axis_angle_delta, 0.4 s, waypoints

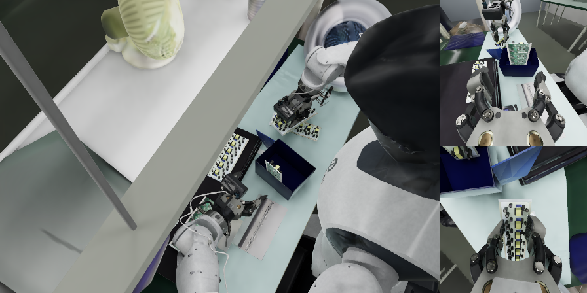R 309 -310 90, 17 40 -90, 93 -37 1, 44. L 296 -6 161, -21 -96 -17, -98 22 -3, 88. Camera 169 409 1187, 23 -42 -88, -87 -49 0

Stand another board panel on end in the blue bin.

right position: 0.3 9.3 9.2; rotation: 0.94 -0.22 0.26 28.3; gripper: 0.0
left position: 5.8 13.8 -2.7; rotation: 0.83 -0.42 0.36 15.9; gripper: 8.8
